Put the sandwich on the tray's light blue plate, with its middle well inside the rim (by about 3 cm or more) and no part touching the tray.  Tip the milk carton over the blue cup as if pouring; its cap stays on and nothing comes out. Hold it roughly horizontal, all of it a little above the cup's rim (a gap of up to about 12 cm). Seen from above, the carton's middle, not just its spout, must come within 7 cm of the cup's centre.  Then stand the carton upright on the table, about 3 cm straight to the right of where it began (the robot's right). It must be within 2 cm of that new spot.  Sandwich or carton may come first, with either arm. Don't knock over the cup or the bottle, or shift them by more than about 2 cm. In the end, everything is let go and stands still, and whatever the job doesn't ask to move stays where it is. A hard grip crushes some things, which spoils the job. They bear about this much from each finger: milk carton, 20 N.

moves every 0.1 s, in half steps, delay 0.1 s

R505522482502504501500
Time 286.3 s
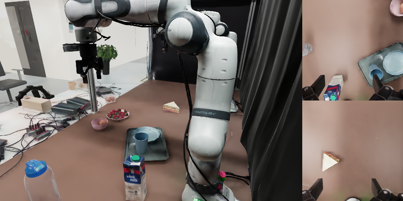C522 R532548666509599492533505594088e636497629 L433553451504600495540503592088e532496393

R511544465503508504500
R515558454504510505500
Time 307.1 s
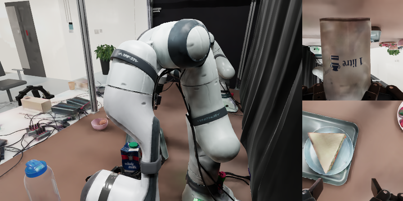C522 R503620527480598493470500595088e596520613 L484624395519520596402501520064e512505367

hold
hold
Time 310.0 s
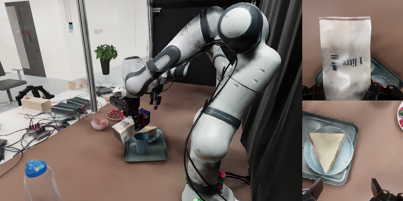C522 R503620527480598493470500595088e596520613 L477613454494600503433494574064e568496388

L502500514488502505500
L502504513491502504500
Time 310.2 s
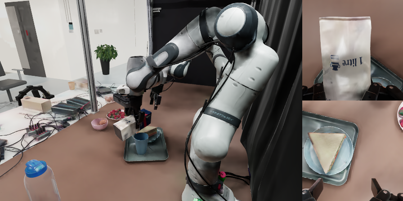C522 R503620527480598493470500595088e596520613 L477613456491600499434495575064e568496390

L502508510491504504500
L507508517490504506500
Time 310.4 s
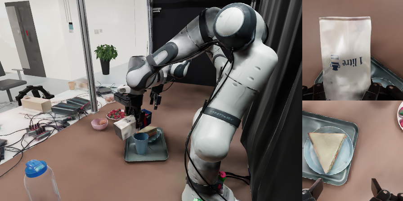C522 R503620527480598493470500595088e596520613 L478614457489599495435497576064e567496391

L503506515491502504500
L502506510491502504500
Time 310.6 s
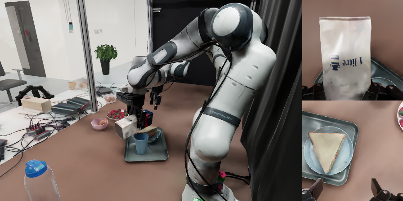C522 R503620527480598493470500595088e596520613 L478614458488599493436498577064e567496391

L503506515491504504500
L504506513492504507500
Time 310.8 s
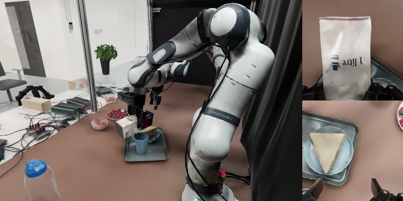C522 R503620527480598493470500595088e596520613 L479615459486598490437499578064e566496392

L503504508494500503500
L498502504
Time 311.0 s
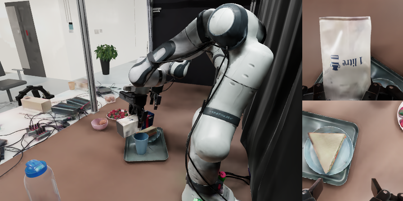C522 R503620527480598493470500595088e596520613 L480616460483598487438500578064e566496393

L496500503
L499500502
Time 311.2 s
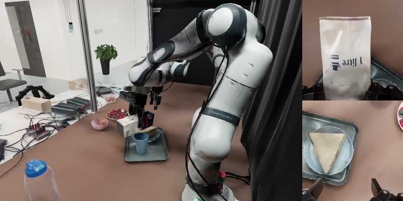C522 R503620527480598493470500595088e596520613 L479616460484598487437500578064e565496394

hold
hold
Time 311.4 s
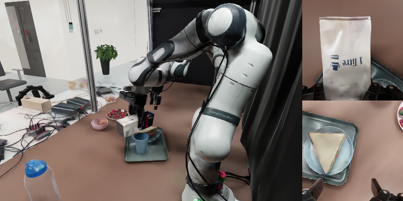C522 R503620527480598493470500595088e596520613 L479616460484598487437500578064e565496394

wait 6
L490496484513496493500
L481490467526490484500
L475496453533490481500
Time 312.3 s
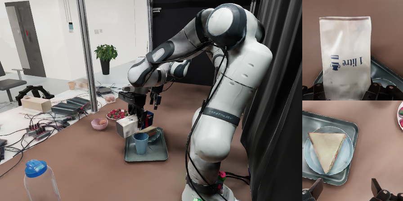C522 R503620527480598493470500595088e596520613 L477615457490599495434497575064e565495392

L484506458532490483500
L489512465532488483500
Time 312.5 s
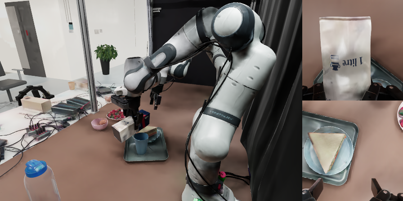C522 R503620527480598493470500595088e596520613 L475615453497600505431494572064e565495389

L487510460532490483500
L489510460532490483500
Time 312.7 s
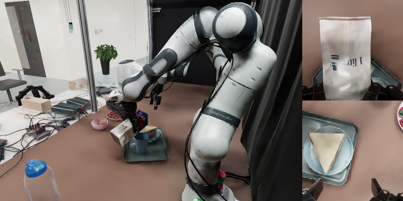C522 R503620527480598493470500595088e596520613 L473616449501599514428491569064e564495387

L492510464533490481500
L494512463533490481500
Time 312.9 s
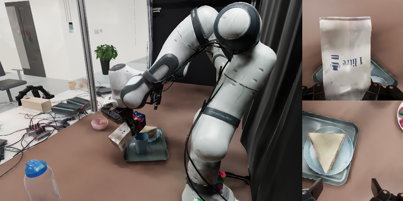C522 R503620527480598493470500595088e596520613 L472618444509596528423489563064e561494385

L494512463532488483500
L499512463532488483500
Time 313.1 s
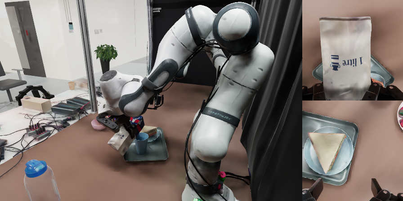C522 R503620527480598493470500595088e596520613 L472619441513592536421488559064e559494384

L502510462532488483500
L502510461532490483500
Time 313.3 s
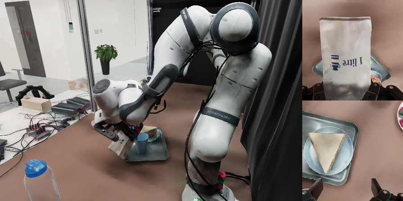C522 R503620527480598493470500595088e596520613 L472620437517587547417487554064e556494382

L505510460531490484500
L507510461532488483500
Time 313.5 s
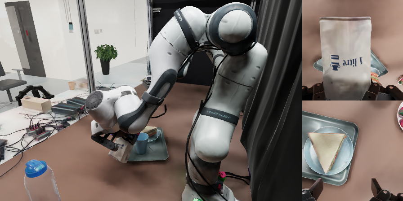C522 R503620527480598493470500595088e596520613 L472622431521578559413487548064e551494381

L510508460532488483500
L511508461532488483500
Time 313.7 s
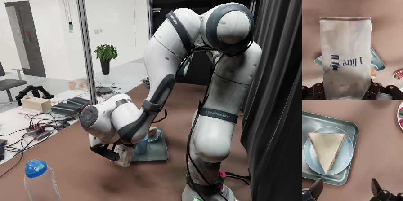C522 R503620527480598493470500595088e596520613 L473622428522571566411488543064e547494380

L513508462532488483500
L517508459531488484500
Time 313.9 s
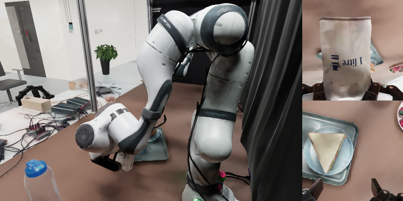C522 R503620527480598493470500595088e596520613 L475624422524559577407490536064e539494379

L518508457531488484500
L519510458531488484500
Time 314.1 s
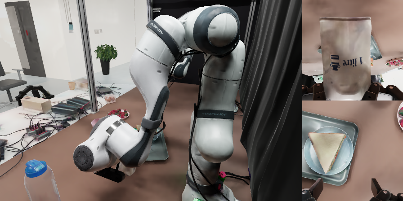C522 R503620527480598493470500595088e596520613 L477624419524551582406492532064e534495378

L520512457532488483500
L521518455532488483500
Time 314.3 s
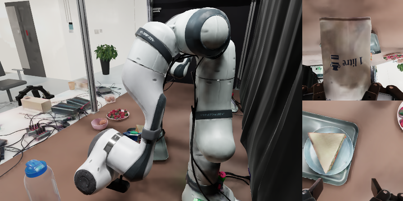C522 R503620527480598493470500595088e596520613 L480626413523537590404496526064e523499375

L524520454531488484500
L514514473518494491500
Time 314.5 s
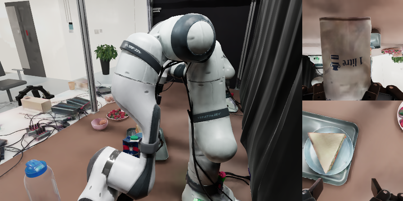C522 R503620527480598493470500595088e596520613 L482628409521528594402499522064e516502373

L510516480507498499500
L508516484
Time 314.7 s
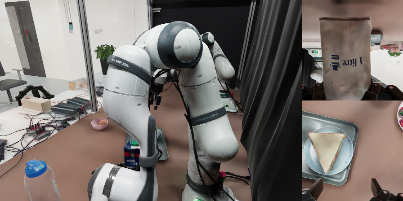C522 R503620527480598493470500595088e596520613 L484630406520522595402500520064e509506370

L516522479503498499500
L511520483
